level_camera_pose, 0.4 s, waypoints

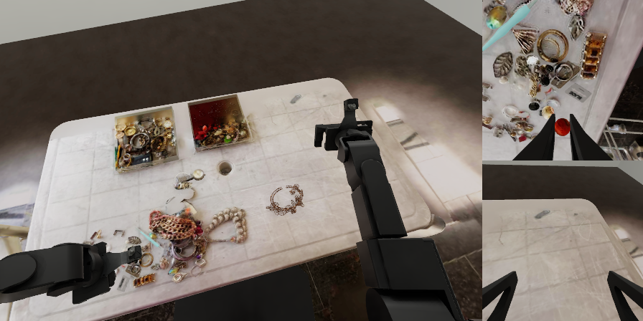R 289 500 405, 7 50 86, 99 -15 0, 99. L -308 592 20, -2 100 -2, 37 -1 -93, 15. Base. Camera 650, 1 87 50, 100 -1 0
R572625351507550586599485500099 L423648255498600498537499407015 B500500500

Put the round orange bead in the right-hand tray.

L424648256499600499537500407009
